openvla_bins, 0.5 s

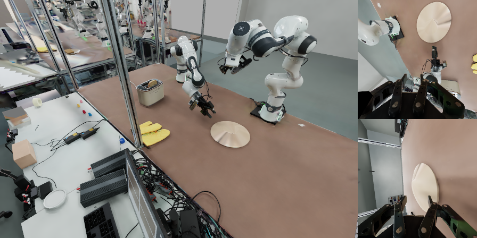R 269 -32 1371, 64 75 -20, -34 50 79, 62. L 305 -308 1090, 9 24 97, -82 56 -6, 40. Camera 925, 0 -79 -61

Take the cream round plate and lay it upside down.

125 119 125 128 128 128 185 128 128 128 128 128 128 119
